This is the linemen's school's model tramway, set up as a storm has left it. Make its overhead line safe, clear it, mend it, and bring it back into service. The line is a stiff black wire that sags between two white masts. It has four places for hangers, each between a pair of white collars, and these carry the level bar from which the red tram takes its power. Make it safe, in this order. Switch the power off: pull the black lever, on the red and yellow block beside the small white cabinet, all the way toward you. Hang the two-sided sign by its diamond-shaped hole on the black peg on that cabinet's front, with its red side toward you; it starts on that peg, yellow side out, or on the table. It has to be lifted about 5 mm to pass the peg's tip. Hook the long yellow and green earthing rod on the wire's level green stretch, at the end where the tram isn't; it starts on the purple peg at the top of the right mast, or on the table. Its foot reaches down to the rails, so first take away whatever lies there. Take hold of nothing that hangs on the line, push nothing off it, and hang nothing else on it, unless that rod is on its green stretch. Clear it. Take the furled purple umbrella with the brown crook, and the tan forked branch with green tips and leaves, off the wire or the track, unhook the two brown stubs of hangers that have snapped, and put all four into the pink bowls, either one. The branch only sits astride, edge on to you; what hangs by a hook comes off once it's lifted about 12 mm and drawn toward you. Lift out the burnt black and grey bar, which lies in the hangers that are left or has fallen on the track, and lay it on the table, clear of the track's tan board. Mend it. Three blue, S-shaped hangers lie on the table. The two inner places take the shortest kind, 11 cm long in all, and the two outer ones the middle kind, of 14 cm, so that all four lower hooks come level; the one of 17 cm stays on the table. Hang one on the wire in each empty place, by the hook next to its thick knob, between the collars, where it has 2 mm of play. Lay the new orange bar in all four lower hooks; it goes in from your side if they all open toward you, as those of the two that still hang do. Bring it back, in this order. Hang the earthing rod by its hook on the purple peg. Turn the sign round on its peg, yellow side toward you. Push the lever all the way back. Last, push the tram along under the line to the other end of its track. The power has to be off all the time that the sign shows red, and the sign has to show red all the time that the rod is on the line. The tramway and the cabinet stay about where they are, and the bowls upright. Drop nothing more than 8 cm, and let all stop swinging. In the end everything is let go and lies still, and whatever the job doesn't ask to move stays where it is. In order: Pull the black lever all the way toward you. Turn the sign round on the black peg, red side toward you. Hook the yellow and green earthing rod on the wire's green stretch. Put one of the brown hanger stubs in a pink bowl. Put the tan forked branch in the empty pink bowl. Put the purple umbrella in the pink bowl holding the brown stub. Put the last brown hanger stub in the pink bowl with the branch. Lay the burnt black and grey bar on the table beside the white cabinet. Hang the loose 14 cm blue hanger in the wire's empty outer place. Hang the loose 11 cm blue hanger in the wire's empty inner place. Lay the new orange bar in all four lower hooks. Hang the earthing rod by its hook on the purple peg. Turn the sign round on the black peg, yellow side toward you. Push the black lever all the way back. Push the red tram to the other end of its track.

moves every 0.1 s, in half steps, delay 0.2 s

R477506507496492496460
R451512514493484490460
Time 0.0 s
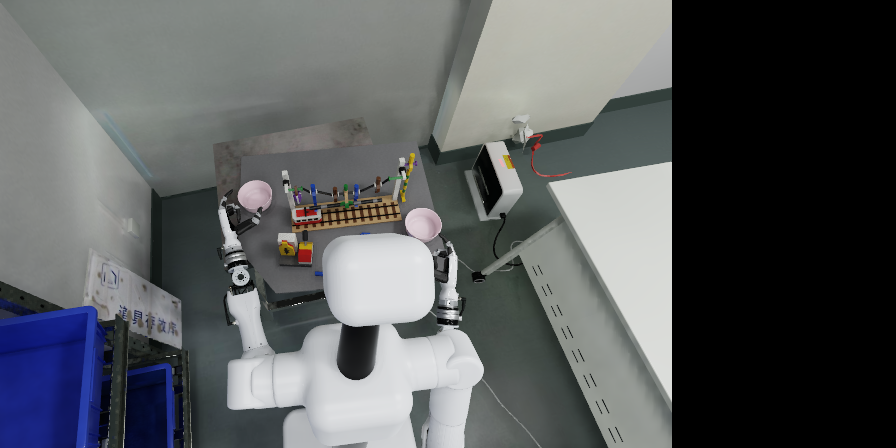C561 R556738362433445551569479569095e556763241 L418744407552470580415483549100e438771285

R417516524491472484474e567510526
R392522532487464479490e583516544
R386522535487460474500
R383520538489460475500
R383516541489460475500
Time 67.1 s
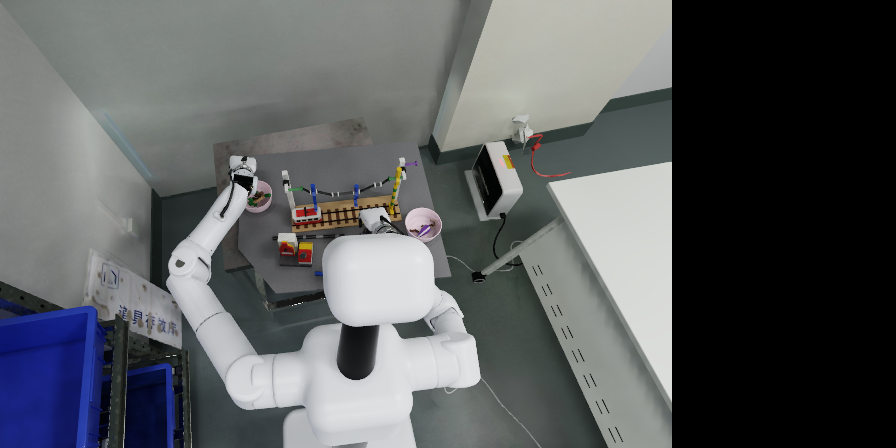C561 R513766391449586501489492599021e568763319 L420749428498600508489492599021e405702331

R505528506
R497518500
R500510497e510498499
Re510496502
R505498503
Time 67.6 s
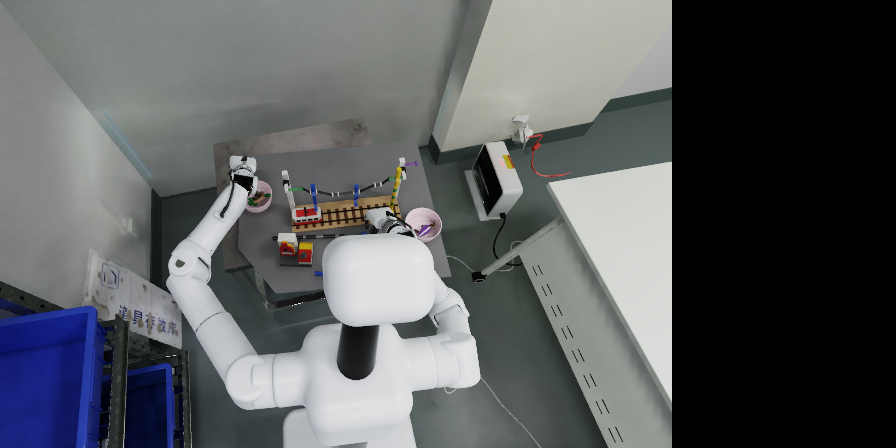C561 R517772392450587493488501599021e571762321 L420749428498600508489492599021e405702331

R503496503
R503496503
hold
hold
hold
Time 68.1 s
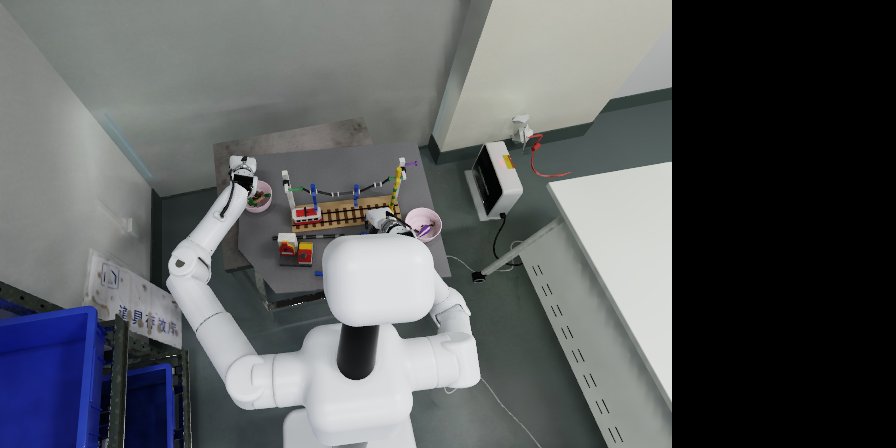C561 R517772392451587493488501599021e572761321 L420749428498600508489492599021e405702331

R497508500
R494516500
R493522498
R493522495
R493516495500500500492
R496510496500500500492e511496501
R497506497500500500485e514492504
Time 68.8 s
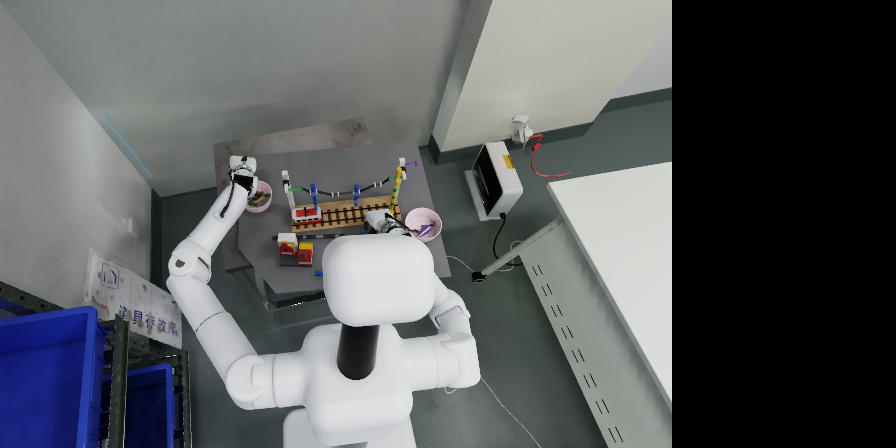C561 R517775393451587494488500599020e572762319 L420749428498600508489492599021e405702331

R503502500499500499488
hold
hold
R499504499
hold
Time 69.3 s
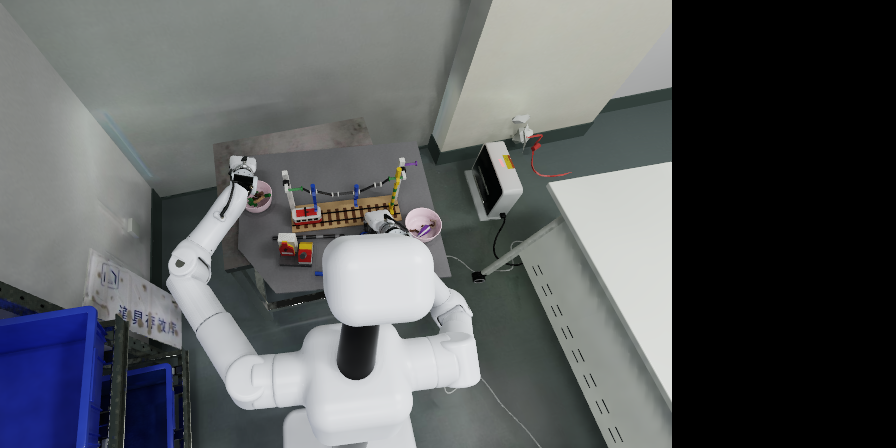C561 R516776392451587494489500599005e573761320 L420749428498600508489492599021e406702331

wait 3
R500486500 L516482509504504502500
R499472501 L532464520505508503500
R499462501506498500500 L555434540511516506500
R500460500510496499500 L564414553515520508500
R499474493516492494500 L567410547515522508500
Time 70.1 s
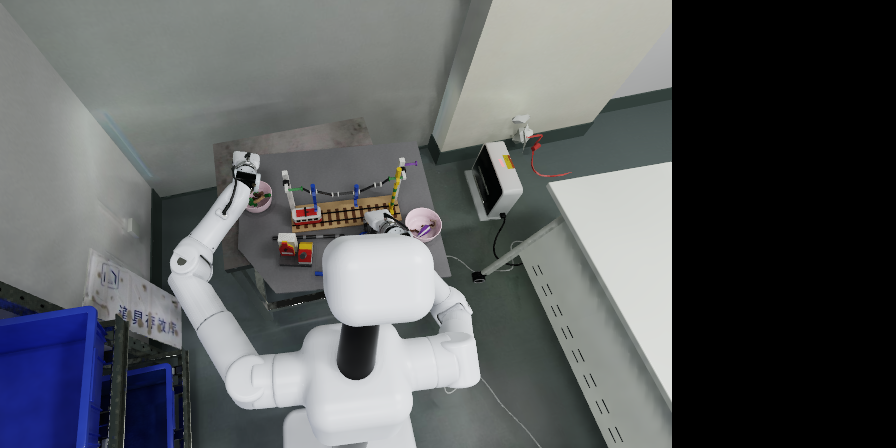C561 R516773392451587493488501599005e574760321 L425744430497599511494489599021e408700332

R496488487523486490500e533498486 L564414539516520509500
R490500482526480482500e533496486 L561426523516520509500
R492502488527478473500 L560438507516520509500
R483496496525472464500 L563450486518520514500
R480490505525470459500 L567458472518522517500
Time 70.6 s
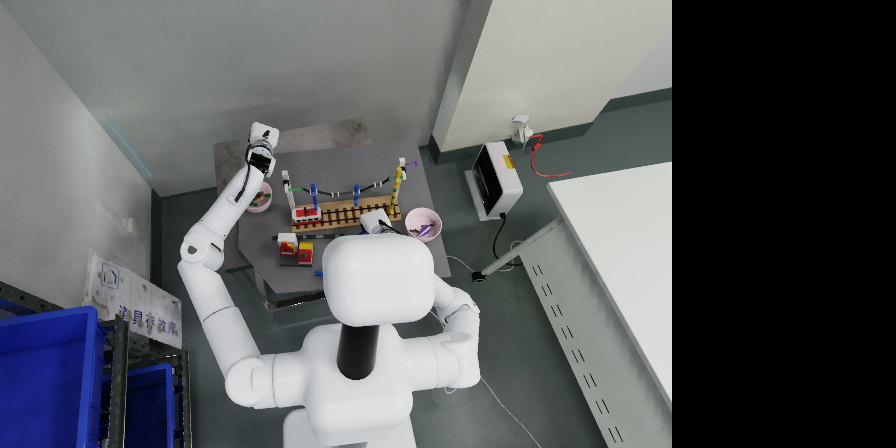C561 R514770389461592503475486596005e578759321 L441723439492596525514476596021e415692336

R479480516525468456500 L578472452517524522500
R479478519522468456500 L585478439516526526500
R479476522522468456500 L597490429511528530500
R478478520521468457500 L602492425512528532500e514490506
R479480522522468459500 L609500424508530533500e529490514
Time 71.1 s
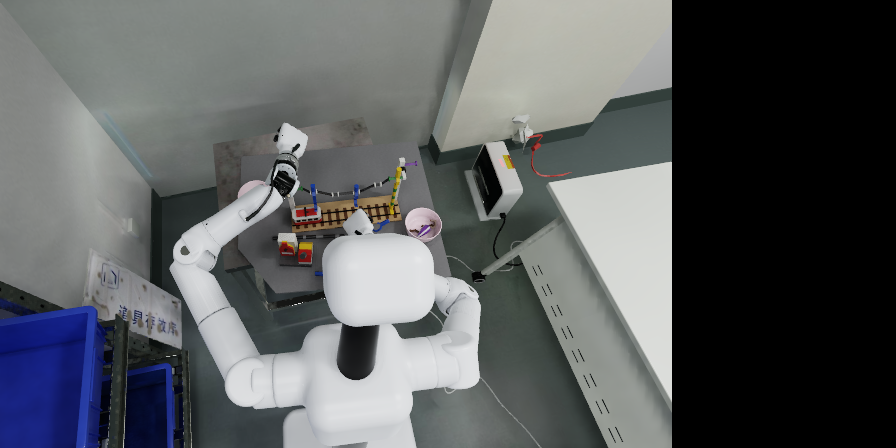C561 R508769390496599516441485580005e577754328 L461715428482589542539468586021e413689335

R479482522525466459500 L613508425504530534500
R482480522526466460500 L614512430504532537500
R486478523526466460500 L616514431504536540500
R494472527526468457500 L602522440501536540500
R498464528528470459500 L591528448499536538500
